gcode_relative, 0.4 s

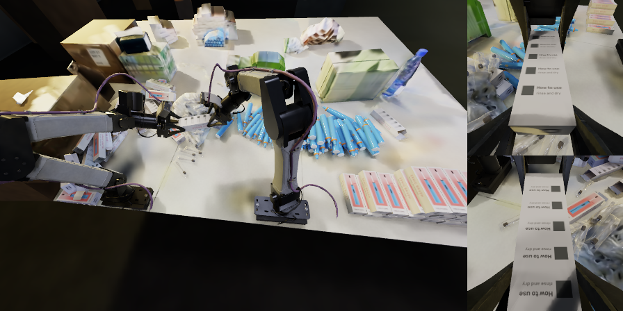R 298 -8 184, -21 77 -61, 96 26 -1, 49. L 267 104 182, 24 -89 -38, -96 -27 2, 49. Camera -157 -176 656, 52 9 -85, 10 -99 -5

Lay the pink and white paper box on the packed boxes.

T1 G91 G1 X0.0 Y0.0 Z0.0 A0.0 B0.0 C0.0 S47.4
T2 G91 G1 X0.0 Y0.0 Z0.0 A0.0 B0.0 C0.0 S74.4
